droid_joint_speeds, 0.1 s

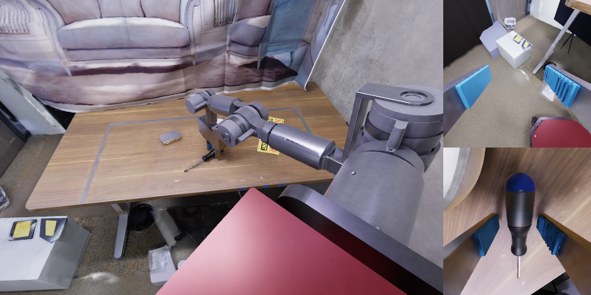R joints 166 -83 88 -6 4 -70 -86, 471 -505 27, 0 -1 -100, -98 19 0, 53. L joints -78 -89 106 -103 18 47 -23, 458 376 49, 73 1 -69, 2 -100 0, 74. Torso joints 321. Base. Head -49 49. Camera 31 -58 759, 44 -50 -75, -75 -66 0

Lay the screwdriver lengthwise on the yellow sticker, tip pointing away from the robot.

[0.00, 0.00, 0.09, 0.00, -0.09, 0.03, 0.00, 0.28, 0.00, 0.00, 0.00, 0.02, 0.00, 0.00, 0.00, 0.00, -0.001, 0.000, 0.000, 0.00, 0.00, 0.00]
